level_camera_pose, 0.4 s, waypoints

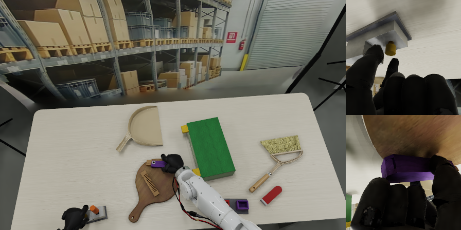R -63 1341 460, -79 61 7, -9 0 -100, 32, tips 11 -115 205, 14 -159 198, -3 -123 128, 10 -123 116, 29 -121 107. L -413 1319 213, 49 84 24, -27 -11 96, 25, tips -1 128 219, -4 159 203, -14 122 126, 0 125 114, 14 123 106. Camera 1369, -1 87 49, 100 1 0
R484835365421561507491500400032t500500500i500500500m500500500r500500500l500500500 L397830303549584524473489596025t500500500i500500500m500500500r500500500l500500500

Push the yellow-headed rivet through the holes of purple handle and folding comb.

R484835365421561507491500400000 L396832303548584524473489596024i500501500
